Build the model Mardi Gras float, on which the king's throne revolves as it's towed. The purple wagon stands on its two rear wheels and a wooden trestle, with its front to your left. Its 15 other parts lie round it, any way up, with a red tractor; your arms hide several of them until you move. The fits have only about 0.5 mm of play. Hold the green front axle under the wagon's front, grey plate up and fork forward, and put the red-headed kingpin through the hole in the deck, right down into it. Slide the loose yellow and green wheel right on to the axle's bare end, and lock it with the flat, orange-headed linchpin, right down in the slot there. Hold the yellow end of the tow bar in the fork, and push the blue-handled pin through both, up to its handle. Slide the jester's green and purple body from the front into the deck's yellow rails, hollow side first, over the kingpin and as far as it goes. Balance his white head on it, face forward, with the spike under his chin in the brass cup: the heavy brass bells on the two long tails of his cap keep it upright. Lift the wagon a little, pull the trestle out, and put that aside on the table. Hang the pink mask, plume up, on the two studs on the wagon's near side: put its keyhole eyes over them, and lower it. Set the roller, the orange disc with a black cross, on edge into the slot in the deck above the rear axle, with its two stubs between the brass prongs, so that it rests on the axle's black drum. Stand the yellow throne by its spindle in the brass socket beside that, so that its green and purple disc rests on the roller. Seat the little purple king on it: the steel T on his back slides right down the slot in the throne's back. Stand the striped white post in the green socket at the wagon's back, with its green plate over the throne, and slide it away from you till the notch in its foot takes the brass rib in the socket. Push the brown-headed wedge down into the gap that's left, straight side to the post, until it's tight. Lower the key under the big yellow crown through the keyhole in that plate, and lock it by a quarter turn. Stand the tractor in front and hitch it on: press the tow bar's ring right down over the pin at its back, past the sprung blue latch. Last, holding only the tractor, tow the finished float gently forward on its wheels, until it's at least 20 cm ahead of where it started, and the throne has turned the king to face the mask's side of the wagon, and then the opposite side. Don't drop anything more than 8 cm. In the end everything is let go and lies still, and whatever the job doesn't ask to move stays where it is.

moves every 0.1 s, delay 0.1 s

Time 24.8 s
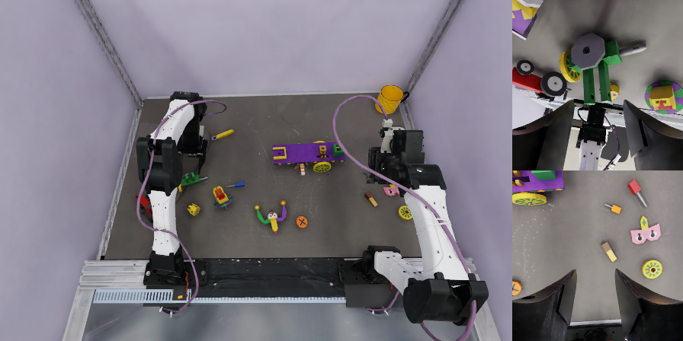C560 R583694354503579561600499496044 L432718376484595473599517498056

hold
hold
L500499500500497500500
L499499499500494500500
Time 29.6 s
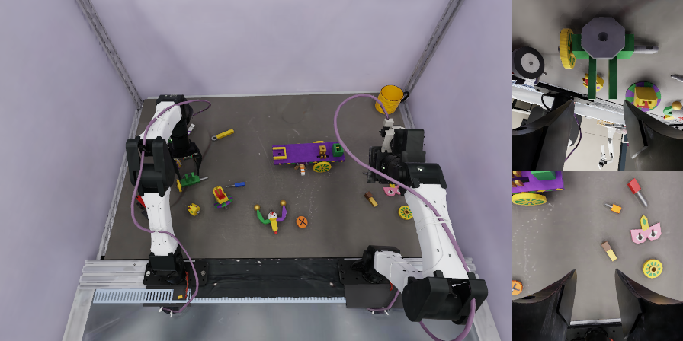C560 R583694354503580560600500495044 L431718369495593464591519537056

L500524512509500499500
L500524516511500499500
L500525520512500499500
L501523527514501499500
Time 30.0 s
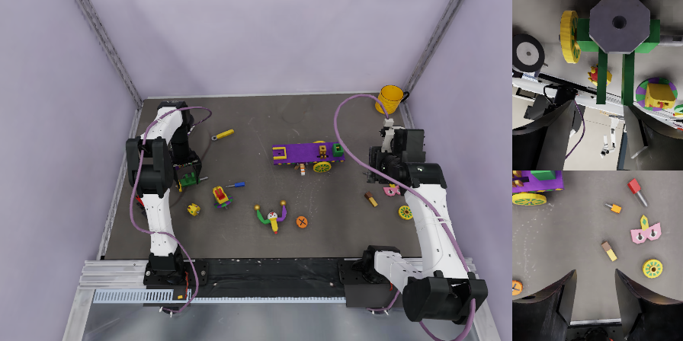C560 R583694354503580560600500495044 L430719362495590456591522535056

L502523531516501499500
L502522534517501499500
L501522534517500499500
L501522534517500499500
L501521534517500499500
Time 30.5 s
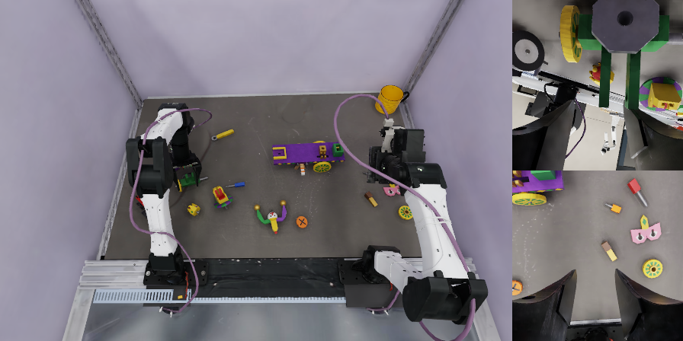C560 R583694354503580560600500495044 L430720361495589454591523534056

L502521533517501499500
L502521533517501499500
L501521533517500499500
L501520531516500499500
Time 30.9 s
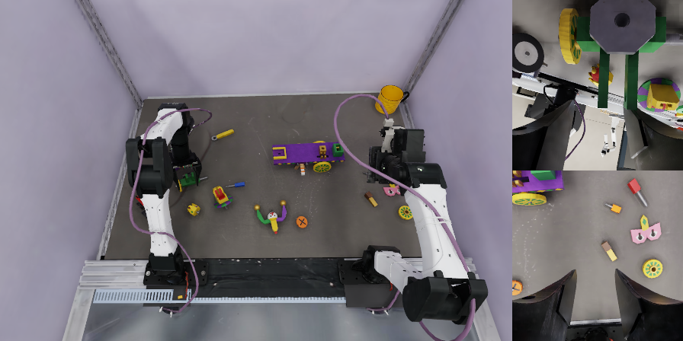C560 R583694354503580560600500495044 L430720362495590456591522535056

L500519529514500500500
L501518527513500500500
L500518527512500500500
L500518526512500500500
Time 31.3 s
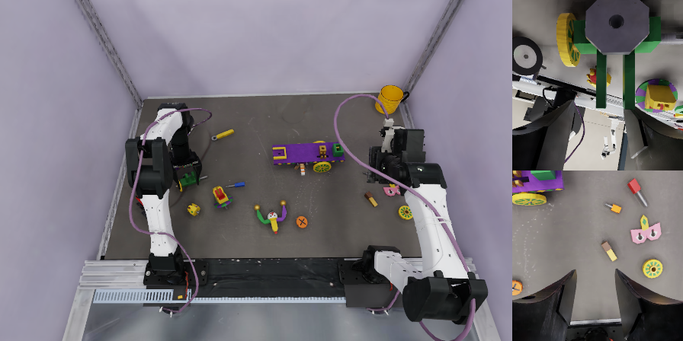C560 R583694354503580560600500495044 L431720363496590458591521535056

L500517526512500501500
L500517526512500501500
L499517526512500501500
L499517526512499501500
L499517526512499501500
L499517526512500501500
L500517526512500501500
L500517526512500501500
L499517526512499501500
L500500500500500500500
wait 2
L500501502
L500501502
L500492502500500500500
L500484502498500500500
L501479504501500500500
L501480502
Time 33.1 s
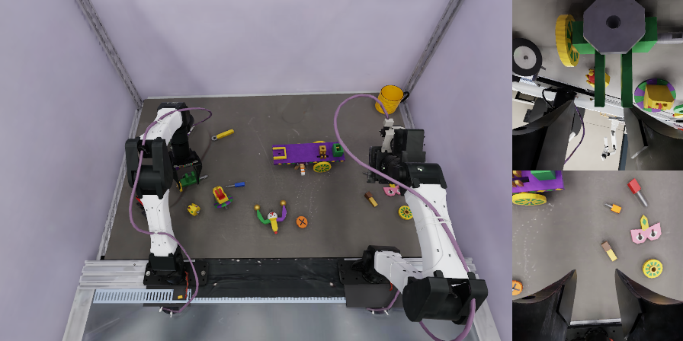C560 R583694354503580560600500495044 L431719364496591459592520535056

L501486497
L501488494497500500500
L501489495
L501489495
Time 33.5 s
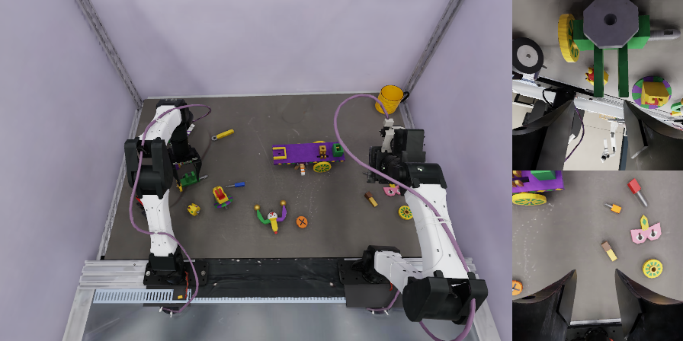C560 R583694354503580560600500495044 L431718365496592461592519535056

L501489495
L501490495
L501491493497500500500
L501492492496500500500
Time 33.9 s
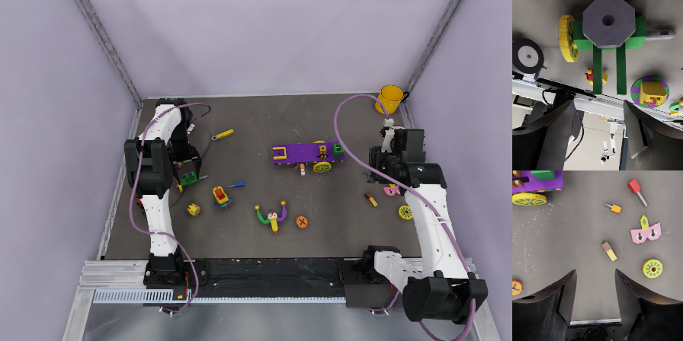C560 R583694354503580560600500495044 L431717366496592462592519536056

L500492490495500500500
L500492490495500500500
L500493490495500500500
L500493490495500500500
L500493490495500500500
L500491493496500500500
L500490497497500501500
L501489502
L501490504500500501500
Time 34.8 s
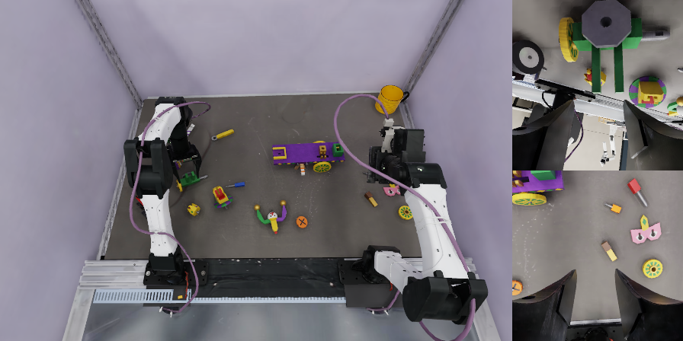C560 R583694354503580560600500495044 L431716368496593465592517536056

L500493499
L500495494496500501500
L499498490494500501500
L499499489493500501500
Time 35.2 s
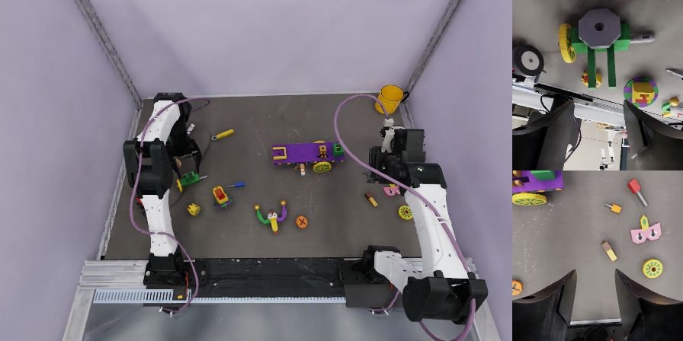C560 R583694354503580560600500495044 L431714371496595469591516537056

L499499489493500501500
L499499489493500501500
L499499489494500501500
L499499489494500501500
L499498490494500501500
L499498490494501501500
L499498489494501501500
L499498489494500500500
L499498490494500500500
L499498490494500500500
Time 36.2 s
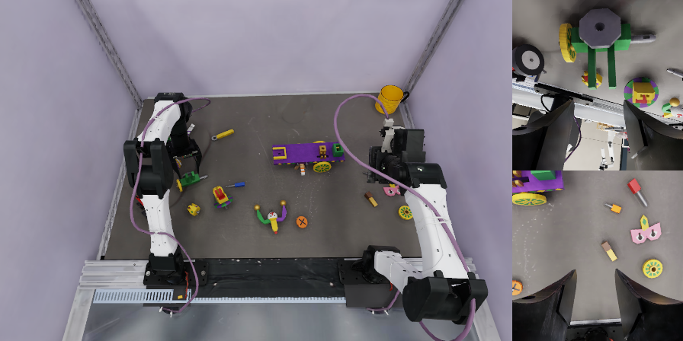C560 R583694354503580560600500495044 L431714371495595469591516537056

L499498490494500500500
L499496490495500500500
L499495490495500500500
L499494490495500500500
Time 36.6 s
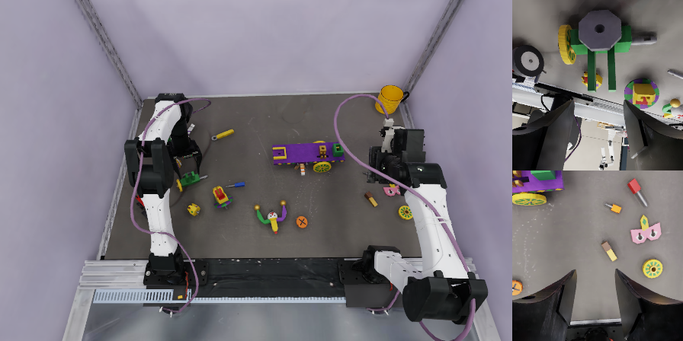C560 R583694354503580560600500495044 L431715371495595468591517537056

L499494490495500500500
L499497490495500500500
L499499490495500500500
L498501491495500500500
L497504491495499500500
L497505493496499500500
L498507494496499500500
L499508496497500500500
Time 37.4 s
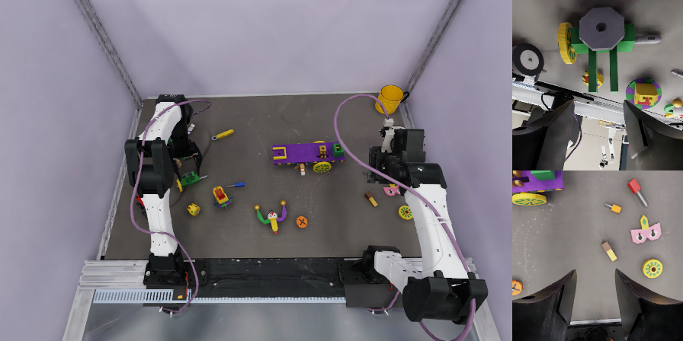C560 R583694354503580560600500495044 L431716369495594466591518536056

L498509498
L498510499
L498510501
L499509502
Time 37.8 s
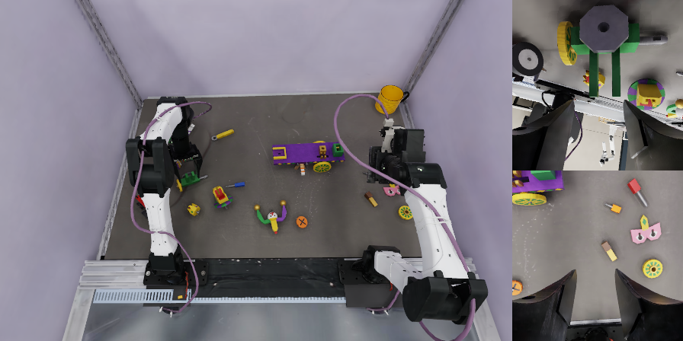C560 R583694354503580560600500495044 L431718368495593463591519536056

L499508504
L499507505
L499506506
L498506506
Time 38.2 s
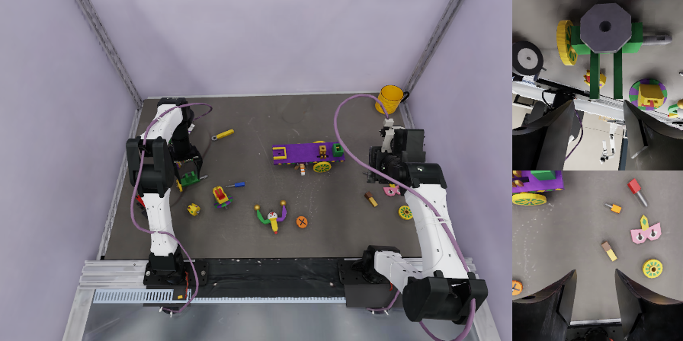C560 R583694354503580560600500495044 L431718367495592462591520536056

L499506506
L499506506
L499505507503500500500
L499504507504500500500
L499504508504500500500
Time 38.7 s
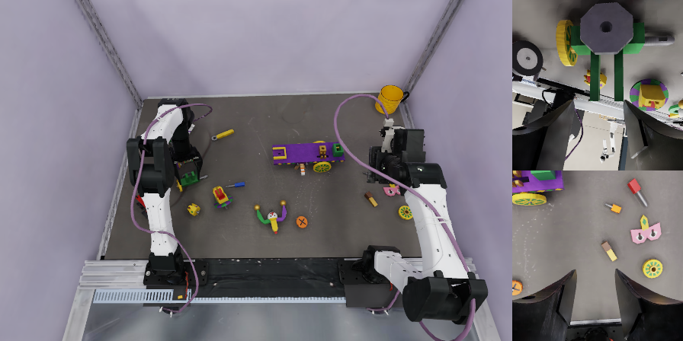C560 R583694354503580560600500495044 L431719367495592460591520535056

L499504508504500500500
L499504508504500500500
L499504508504500500500
L500504508504500500500
L500503508504500500500
L500503507504500500500
L500502506
L500501504
L500500502
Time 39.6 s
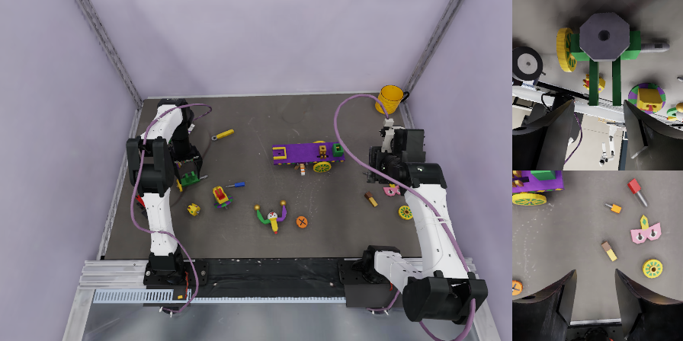C560 R583694354503580560600500495044 L431720368495593463591519536056

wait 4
L500499501
L500500503501500500500
L501500505502500500500
L501500506503500500500
L501501508504500500500
L501501509505500500500
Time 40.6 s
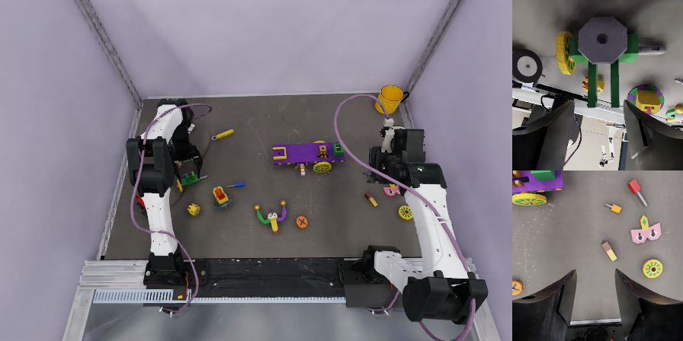C560 R583694354503580560600500495044 L431720369495593464591519536056

L501501509505500500500
L501500509505500500500
L501500508504500500500
L500499506504500500500
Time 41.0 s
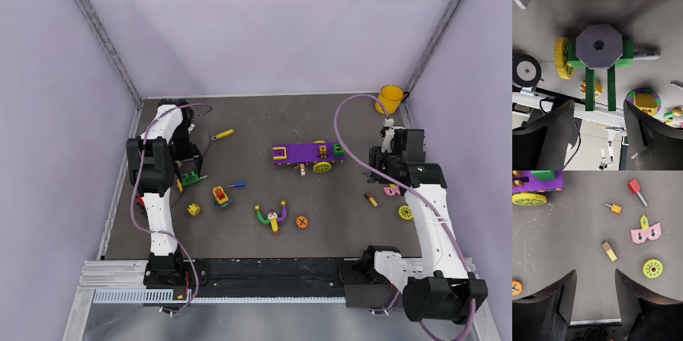C560 R583694354503580560600500495044 L431721370495594467591518537056

L500498505503500500500
L501498504
L501497503
L501497503
